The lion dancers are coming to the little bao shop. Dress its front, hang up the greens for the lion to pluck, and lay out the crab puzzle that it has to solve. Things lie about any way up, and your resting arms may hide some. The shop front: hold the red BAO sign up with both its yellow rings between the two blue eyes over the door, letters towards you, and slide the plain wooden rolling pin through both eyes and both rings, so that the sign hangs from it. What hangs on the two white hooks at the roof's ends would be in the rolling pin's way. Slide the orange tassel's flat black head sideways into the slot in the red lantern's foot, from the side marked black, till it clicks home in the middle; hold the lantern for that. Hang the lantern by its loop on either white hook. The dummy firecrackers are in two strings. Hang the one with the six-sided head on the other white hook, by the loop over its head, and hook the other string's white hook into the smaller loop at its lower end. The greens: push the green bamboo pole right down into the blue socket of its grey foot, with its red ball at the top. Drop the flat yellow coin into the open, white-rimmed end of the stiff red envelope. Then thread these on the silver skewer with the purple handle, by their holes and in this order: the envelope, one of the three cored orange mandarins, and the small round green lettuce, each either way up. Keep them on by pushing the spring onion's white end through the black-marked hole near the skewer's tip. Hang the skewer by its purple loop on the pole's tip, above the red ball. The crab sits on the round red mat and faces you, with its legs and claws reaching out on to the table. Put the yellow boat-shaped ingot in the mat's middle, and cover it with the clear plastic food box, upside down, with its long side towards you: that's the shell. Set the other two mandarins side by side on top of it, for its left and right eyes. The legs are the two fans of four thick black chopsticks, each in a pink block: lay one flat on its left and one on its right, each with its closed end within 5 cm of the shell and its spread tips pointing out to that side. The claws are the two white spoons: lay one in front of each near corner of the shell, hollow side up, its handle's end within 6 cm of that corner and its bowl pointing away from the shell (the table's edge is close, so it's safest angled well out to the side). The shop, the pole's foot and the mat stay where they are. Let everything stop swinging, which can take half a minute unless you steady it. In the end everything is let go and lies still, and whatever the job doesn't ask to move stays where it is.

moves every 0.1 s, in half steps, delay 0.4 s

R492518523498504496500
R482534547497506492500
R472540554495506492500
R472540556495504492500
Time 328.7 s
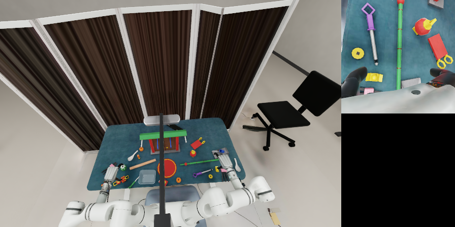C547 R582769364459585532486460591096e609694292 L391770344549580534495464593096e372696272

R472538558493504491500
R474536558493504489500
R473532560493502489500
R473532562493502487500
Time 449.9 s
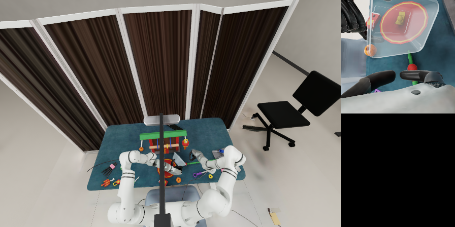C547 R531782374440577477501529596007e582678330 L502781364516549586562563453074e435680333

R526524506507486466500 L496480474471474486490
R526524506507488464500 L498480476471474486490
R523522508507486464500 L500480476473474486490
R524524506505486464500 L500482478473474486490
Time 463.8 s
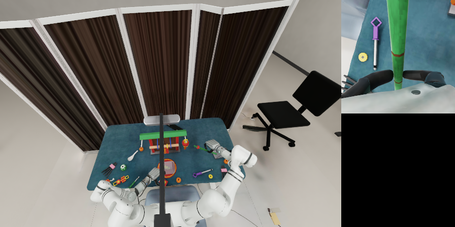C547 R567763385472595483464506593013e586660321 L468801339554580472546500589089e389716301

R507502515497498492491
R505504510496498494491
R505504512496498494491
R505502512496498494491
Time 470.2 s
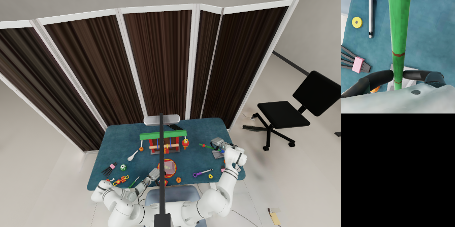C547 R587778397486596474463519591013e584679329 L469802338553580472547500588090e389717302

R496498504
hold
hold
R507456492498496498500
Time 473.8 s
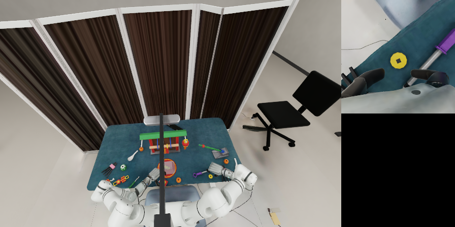C547 R576800350493599488417501556041e599701312 L469802338553580472547500588090e389717302

hold
hold
hold
hold
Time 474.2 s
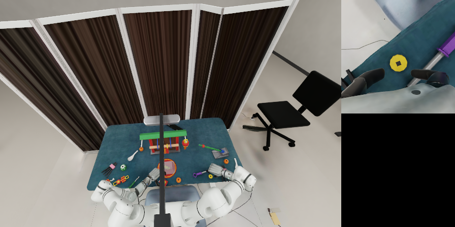C547 R576802349492599489417500556041e599705311 L469802338553580472547500588090e389717302

R498516498 L502512498500500500466
R498532496 L506524496500500500466
R496526496 L504520494500500500484
R498520498 L504520494
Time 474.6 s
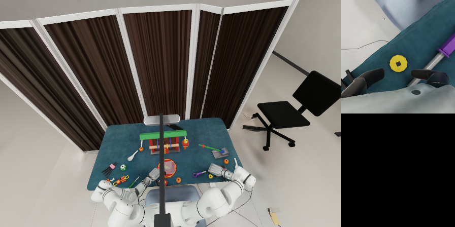C547 R576802349492599489417500556041e599706310 L469802338553580472547500588090e389717301

R500518500 L502524496
R500516500 L502520496
R498512500 L502516496
R500508500 L502516496
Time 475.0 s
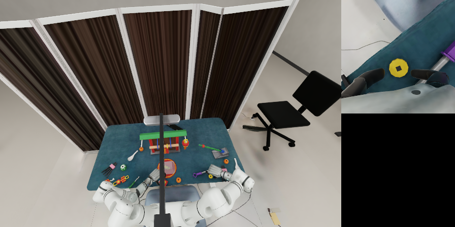C547 R576807348492599489417500555041e598710309 L470805338553580472548499588058e391720301

R498508498 L502516496
R500508500 L502514498
R500506500 L500512498
R500508500 L500508496
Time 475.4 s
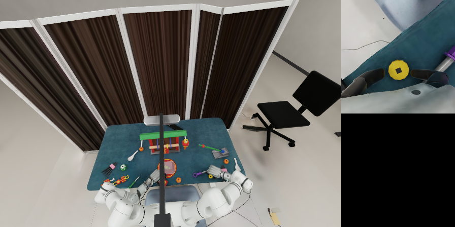C547 R576810348492599489417500555041e597714308 L471809337553580472547499588058e393723301

R498510500 L498504498
R498508498
hold
hold
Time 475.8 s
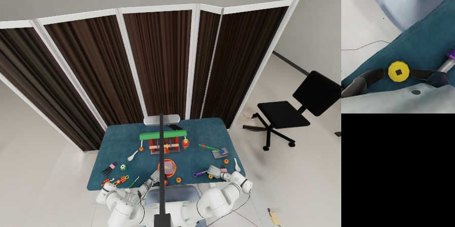C547 R576811348492599489417500556041e596716307 L471811337553580472548499588058e394725300

hold
hold
hold
R500502500500498500460 L500500500500500500460
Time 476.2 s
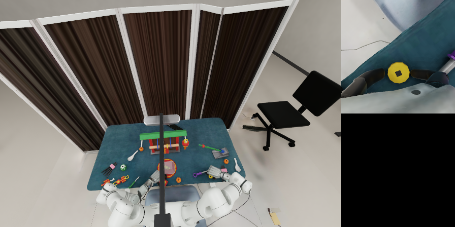C547 R575812348492599489417499555041e596717306 L471811337553580472548500588058e394725300

R500502500500498500460 L500500500500500500460
R500500500500500498472 L500500500500500500463
R500500498498500498472 L500500500500500500463
R502500498498500500472 L500500500500500500463
R502488500 L498486500
R500474500 L498474502
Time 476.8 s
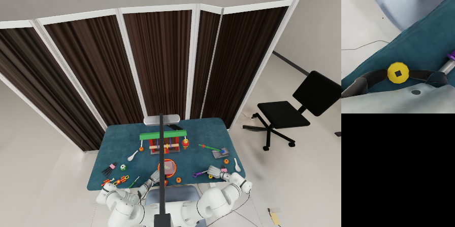C547 R575812348492599490417499555033e595717306 L471811337553580472547500588042e394725300

R502450504 L496454506
R502436504 L496438506
R502456506 L496458506
R500482504 L498486504
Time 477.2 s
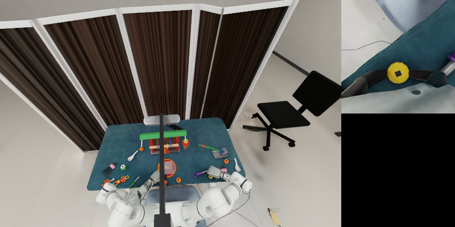C547 R575811348492599489416500555033e596715307 L471810337553580472548500588042e393723300

R500496502
R500496502
R500496502
R500496502
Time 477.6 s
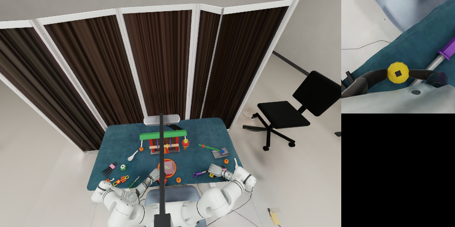C547 R576803348492599489416500555033e599705310 L470801337553580472547499588042e389718301

hold
hold
hold
R492470495496500504490 L504490502508506505490
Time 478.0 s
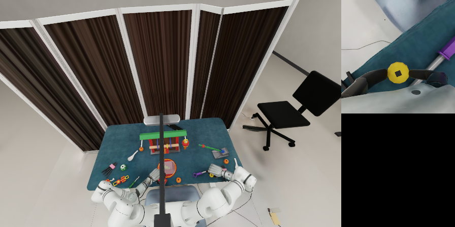C547 R576802348492599489416500555033e599704310 L470801337553580472547500588042e389718301

R485442491491500507490 L506478504516512507490
R485428489489500509490 L510472505519512507490
R491456491494500506490 L506484502514508505490
R490456493494500506490 L506484500512508505490
R483444489489500507490 L506478502518512507490
R481428491489500509490 L510472503521514508490
